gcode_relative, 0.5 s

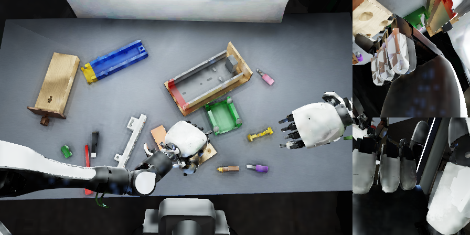R 314 -296 130, -49 -4 -87, 11 -99 -1, 34, tips 39 101 69, 40 44 76, 25 72 4, 39 72 -9, 55 69 -26. L 290 -39 21, -38 -67 -64, 87 -50 1, 14, tips 31 -89 67, 31 -50 67, 17 -69 6, 32 -69 -7, 46 -70 -20. Camera 155 8 867, 29 2 -96, 0 -100 -2

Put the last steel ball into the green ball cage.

T1 G91 G1 X0.0 Y0.0 Z0.0 A0.0 B0.0 C0.0 S39.3
T2 G91 G1 X17.1 Y3.4 Z25.2 A6.8 B-6.0 C-5.3 S0.0
